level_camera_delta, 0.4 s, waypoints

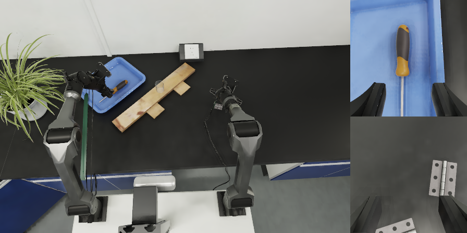R 265 920 598, 27 85 46, 87 -1 -49, 49. L -337 839 614, 21 85 49, 70 22 -68, 46. Camera 968, 0 88 47, 100 0 0

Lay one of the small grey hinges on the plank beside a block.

R535492479513519496499 L500500500500500500501
